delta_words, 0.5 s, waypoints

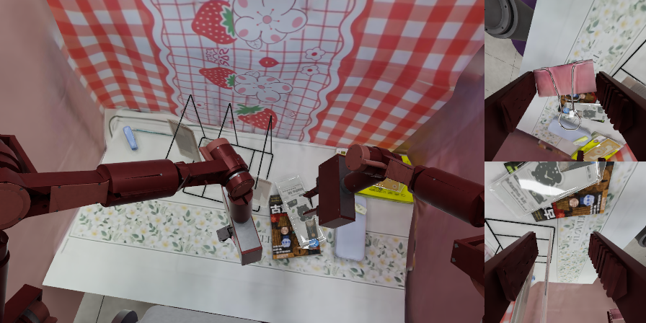R 180 953 307, -40 91 1, -9 -3 -100, 45. L -2 903 199, 0 99 -11, -28 11 95, 55. Camera 1146, 0 91 41, 100 0 0

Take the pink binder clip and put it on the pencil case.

R left 140 up 85 near 89 tipaway 2 ccw 21 tipleft 9 open 1 L tipaway 0 close 7
